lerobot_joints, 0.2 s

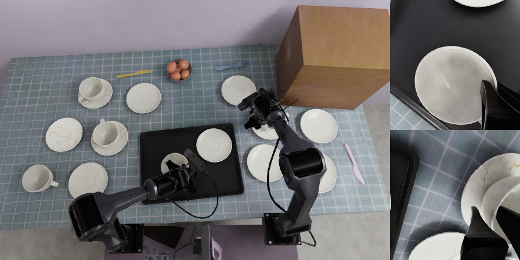R joints 11 109 -79 -10 58 -11, 388 -262 73, 9 -17 -98, 43 -88 19, 28. L joints -64 92 -55 22 54 -23, 194 58 68, 25 -1 -97, -75 -63 -19, 4. Camera -7 5 1033, 37 0 -93, -5 -100 -2
{"right_j1.pos": 10.9, "right_j2.pos": 109.0, "right_j3.pos": -79.0, "right_j4.pos": -10.1, "right_j5.pos": 58.3, "right_j6.pos": -10.7, "right_grip.pos": 28, "left_j1.pos": -64.4, "left_j2.pos": 92.4, "left_j3.pos": -55.5, "left_j4.pos": 21.8, "left_j5.pos": 53.9, "left_j6.pos": -23.2, "left_grip.pos": 4}

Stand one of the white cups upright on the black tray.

{"right_j1.pos": 10.1, "right_j2.pos": 109.5, "right_j3.pos": -78.2, "right_j4.pos": -10.1, "right_j5.pos": 56.9, "right_j6.pos": -11.2, "right_grip.pos": 0, "left_j1.pos": -64.5, "left_j2.pos": 93.3, "left_j3.pos": -54.8, "left_j4.pos": 22.5, "left_j5.pos": 53.5, "left_j6.pos": -24.5, "left_grip.pos": 19}
